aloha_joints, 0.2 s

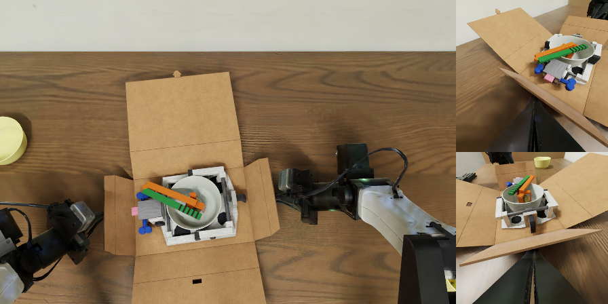R joints 2 113 58 -22 -59 -75, 348 -95 52, 9 86 -50, 99 -12 -2, 0. L joints 30 91 33 -9 58 66, 303 268 67, 62 -62 -49, -72 -69 -3, 0. Camera 151 3 818, 37 0 -93, 1 -100 0
[0.527, 1.583, 0.584, -0.163, 1.019, 1.146, 0.00, 0.035, 1.965, 1.015, -0.378, -1.033, -1.301, 0.00]

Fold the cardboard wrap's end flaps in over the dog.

[0.454, 1.499, 0.553, -0.122, 0.969, 1.008, 0.00, 0.087, 1.883, 0.994, -0.323, -1.005, -1.184, 0.00]
